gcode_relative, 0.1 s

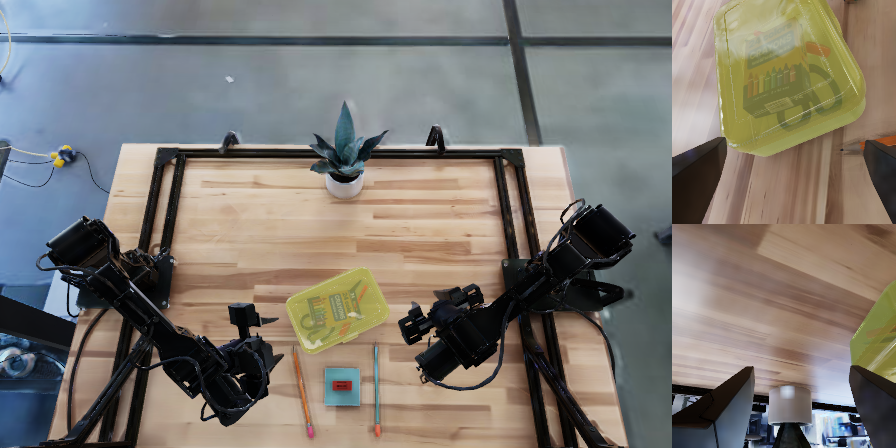R -59 -191 98, 59 28 -76, -44 90 -2, 50. L -145 129 100, 44 -64 -63, -88 -15 -46, 74. Camera -312 -10 1042, 42 1 -91, 1 -100 -1

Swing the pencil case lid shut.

T1 G91 G1 X-0.2 Y0.7 Z0.1 A0.0 B0.0 C0.0 S50.4
T2 G91 G1 X-1.0 Y1.5 Z2.7 A0.0 B0.0 C0.0 S74.1
